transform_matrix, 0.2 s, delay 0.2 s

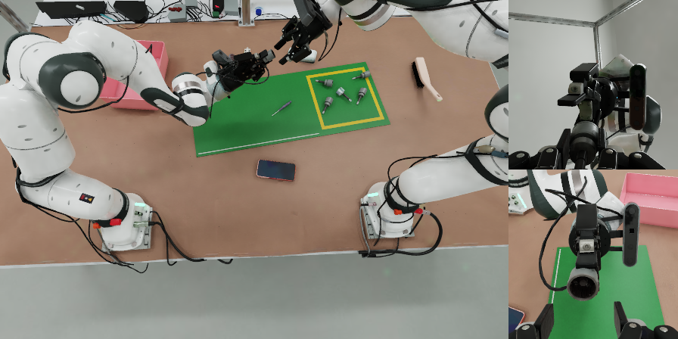R 429 -90 368, -13 68 -72, 99 16 -2, 60. L 424 -46 364, 14 -83 54, -9 53 84, 30. Camera -174 26 1018, 31 -2 -95, -4 -100 1
right matrix: -0.100 0.987 -0.129 0.429 0.713 0.161 0.682 -0.090 0.693 -0.023 -0.720 0.368; gripper: 0.060
left matrix: 0.986 -0.088 0.140 0.424 0.166 0.529 -0.832 -0.046 0.000 0.844 0.536 0.364; gripper: 0.030

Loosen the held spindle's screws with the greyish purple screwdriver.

right matrix: -0.075 0.987 -0.143 0.425 0.453 0.161 0.877 -0.092 0.888 0.001 -0.460 0.354
left gripper: 0.000
